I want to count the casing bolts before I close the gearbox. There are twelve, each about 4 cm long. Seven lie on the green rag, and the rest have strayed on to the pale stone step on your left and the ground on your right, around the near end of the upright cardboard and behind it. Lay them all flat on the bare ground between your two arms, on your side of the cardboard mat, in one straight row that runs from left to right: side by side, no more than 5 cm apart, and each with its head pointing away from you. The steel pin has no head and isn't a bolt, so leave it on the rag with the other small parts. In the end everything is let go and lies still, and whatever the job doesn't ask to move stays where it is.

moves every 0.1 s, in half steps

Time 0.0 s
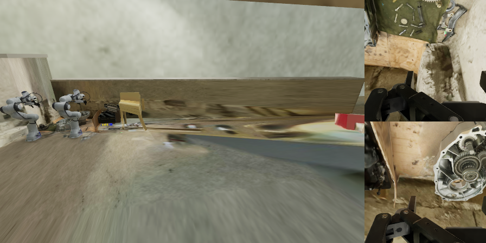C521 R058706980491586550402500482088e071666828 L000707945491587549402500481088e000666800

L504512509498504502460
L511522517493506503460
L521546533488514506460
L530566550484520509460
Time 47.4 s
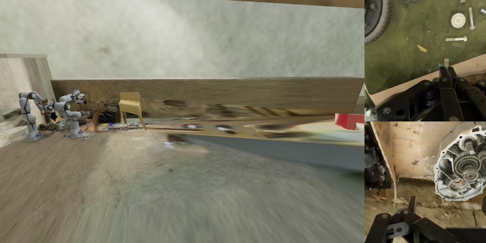C521 R058706980491586550402500482088e071666828 L000778976499600495517505598005e000642884

L634406479500434510495
L636426471499432512495
L636450459499430512495
L636468453499430512495
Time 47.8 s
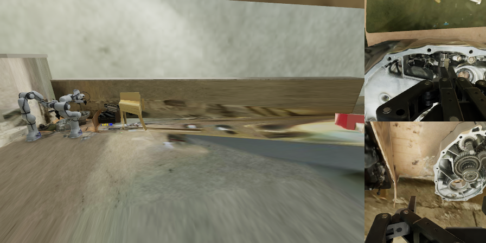C521 R058706980491586550402500482088e071666828 L000770973499600494483506598005e000640879

L632478442501430513495
L632484433501430513495
L630482425504428511495
L627482418504428511495
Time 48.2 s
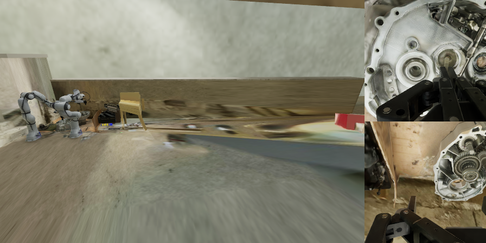C521 R058706980491586550402500482088e071666828 L000770963497600493450505587005e000640878

L622478406504428509495
L617476399505428507495
L609476389505428505495
L603476382505426505495
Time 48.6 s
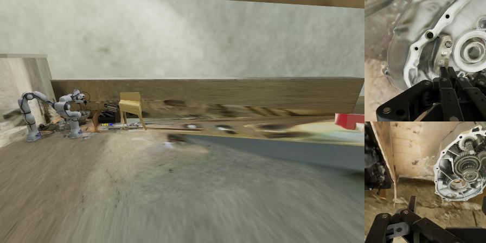C521 R058706980491586550402500482088e071666828 L000770949496600493424501565005e000640875

L592484375505426503495
L582494373508426502495
L567520374508428502495
L556544377510428500495
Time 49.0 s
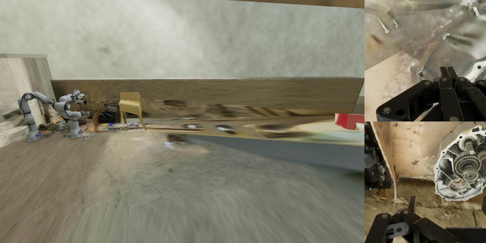C521 R058706980491586550402500482088e071666828 L000773931497600494406499534005e000640873

L542572384511430498495
L533594391509432498495
L525602399506438499495
L519602408506442499495
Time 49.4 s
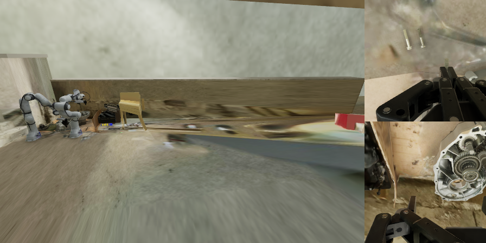C521 R058706980491586550402500482088e071666828 L004786913500600496400500502005e000642874

L515590425506454501495
L511580441508464502495
L506566464508476502495
L502554482508486502495
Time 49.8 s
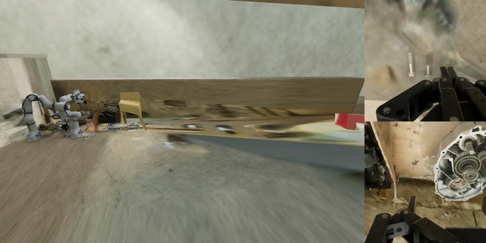C521 R058706980491586550402500482088e071666828 L006800904501600497401500485005e000646879

L497542497506492501495
L495532505506494501495
L498520508506496501495
L501512506508498502495
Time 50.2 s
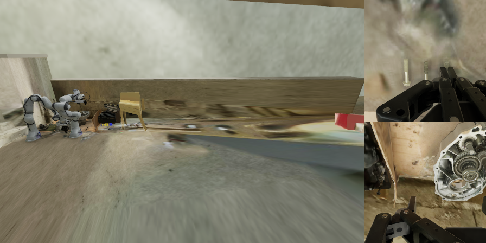C521 R058706980491586550402500482088e071666828 L006806903501600497402500483005e000648883

L503504505508498502495
L505500505506498501495
L505498505506498501495
L503496507506498501495
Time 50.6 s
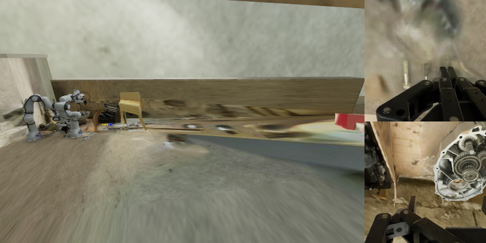C521 R058706980491586550402500482088e071666828 L006807903500600497402500483005e000649883

L503494507506498501495
L503494507506498501495
L503494507506498501495
L503494507506498501495
L501494504506498501495
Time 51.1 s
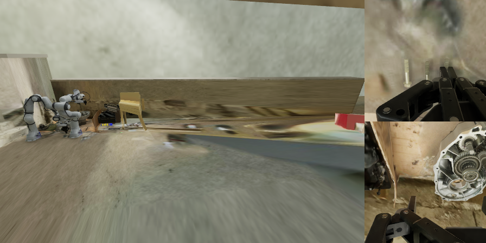C521 R058706980491586550402500482088e071666828 L006807904500600498402500482005e000649883

L500494502
L500494500
L498496500
L498496502
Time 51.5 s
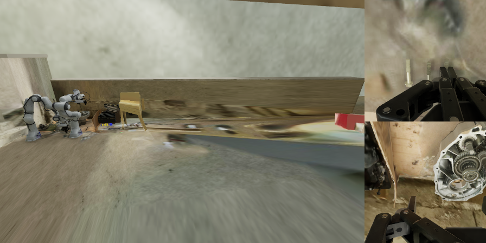C521 R058706980491586550402500482088e071666828 L006807903500600499402500482005e000649883

L498496502
L498496502
L498496500
L498496500
L498496500
L498496500
L498496500
L498496500
L496496499
L496498499
L494498499
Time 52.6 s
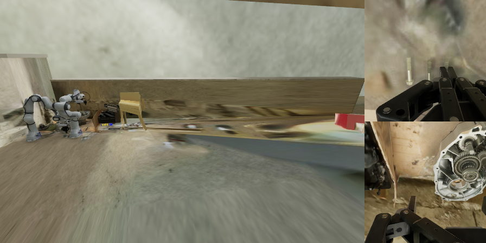C521 R058706980491586550402500482088e071666828 L007806904500600500402500482005e000649883

L495500497
L497500497
L497500497
hold
hold
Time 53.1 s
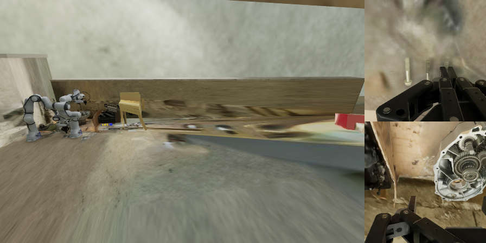C521 R058706980491586550402500482088e071666828 L006806904500600500402500482005e000649882

hold
hold
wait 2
L500500500500500498514
L500502500500500500512
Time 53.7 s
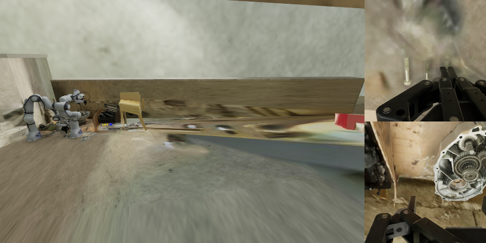C521 R058706980491586550402500482088e071666828 L006806904500600500402500482011e000649882

L502500500500500498512
hold
L502484500
L502470500
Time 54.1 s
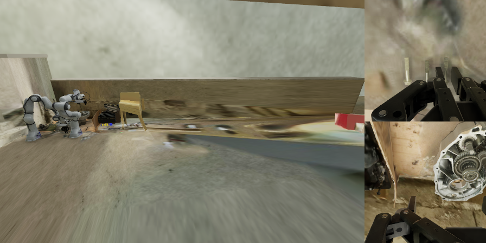C521 R058706980491586550402500482088e071666828 L006806904500600500402500482017e000648882

L497438505
L489412514498502500500
L468386542498506500500
L449370571498512498500
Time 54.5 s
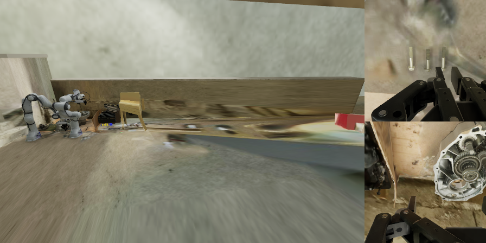C521 R058706980491586550402500482088e071666828 L005795907500600501402500483017e000644876

L431366589498516498500
L419370595499516496500
L411384597497516495500
L408396598497516493500
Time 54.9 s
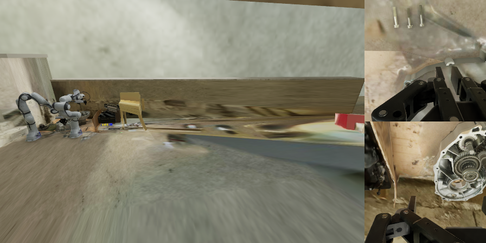C521 R058706980491586550402500482088e071666828 L000776923500600502401500489017e000639865

L401422601497518493500
L398442606498518491500
L394468607496518491500
L389484610497518493500
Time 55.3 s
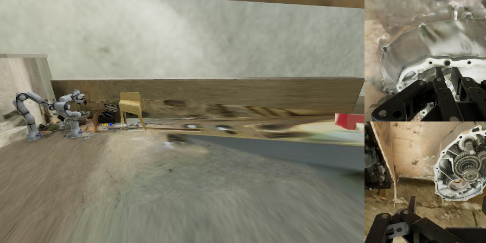C521 R058706980491586550402500482088e071666828 L000766940502600504400502496017e000638860

L385498611497518493500
L383504611499518494500
L380506614503518495500
L379508618505518495500
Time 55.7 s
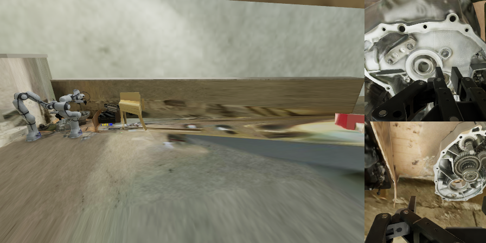C521 R058706980491586550402500482088e071666828 L000766954505600504400505502017e000638862

L373508617505520495500
L369510618507520497500
L363512619507522497500
L359516616507522497500
